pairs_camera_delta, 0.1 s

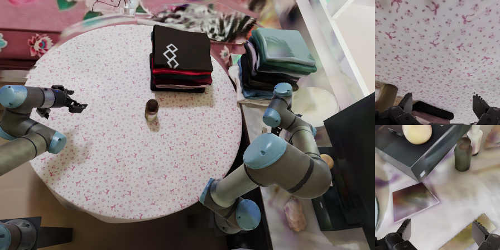R 506 39 1212, 29 63 72, -74 63 -25, 87. L -490 -116 1033, 27 -8 96, -71 -69 14, 87. Camera 1128, 21 -41 -89

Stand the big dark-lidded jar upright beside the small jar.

R: position x=-91 y=-81 z=+21 rotation rx=+7.5 ry=-2.7 rz=+1.6 | L: position x=+0 y=+0 z=+0 rotation rx=+0.0 ry=-0.1 rz=-0.1 grip=+1
